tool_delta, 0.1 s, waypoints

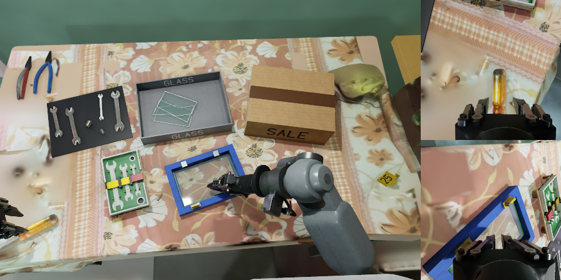R 3 885 247, -68 72 15, -70 -70 15, 14. L -478 828 137, 11 99 1, 50 -5 -87, 46. Camera 916, 0 91 41, 100 0 0

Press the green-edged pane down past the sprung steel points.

R499498505500500500499 L500500500501501500501
